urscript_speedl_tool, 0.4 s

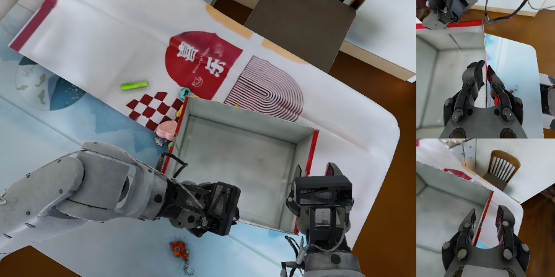R 192 482 53, 7 39 92, 98 -21 1, 46. L 43 514 -33, 83 51 -24, -28 1 -96, 4. Camera 754, 0 97 22, 100 0 0

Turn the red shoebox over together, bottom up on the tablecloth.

speedl(in_tool([0.079, 0.023, -0.068, 0.01, 0.40, -0.51]), a=5) # right
rq_move(157) # right
speedl(in_tool([0.027, 0.041, -0.028, -0.14, 0.01, 0.10]), a=5) # left
rq_move(255) # left
